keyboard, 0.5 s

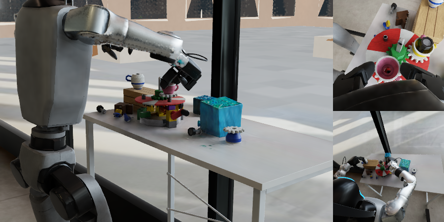R 9 244 1415, -60 71 37, 53 1 85, 41, tips -27 53 126, -27 102 119, -53 38 50. L -138 165 1524, 35 80 -48, 93 -27 23, 39, tips 23 58 122, 25 103 125, 50 39 48. Camera 372, 0 22 97, 100 -1 0

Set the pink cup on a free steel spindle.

R> d3 f1 q4 x41 L> z7
